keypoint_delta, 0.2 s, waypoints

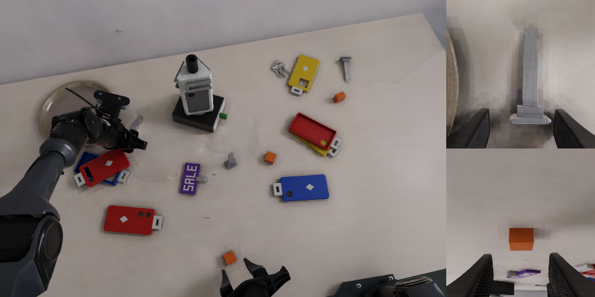R 27 717 19, -28 76 58, -90 0 -44, 44. L -252 748 335, 10 95 30, 95 0 -31, 52. Camera 764, 0 92 38, 100 0 0

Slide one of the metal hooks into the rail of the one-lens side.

R500500500504500502496501498 L506502502505498502498497508
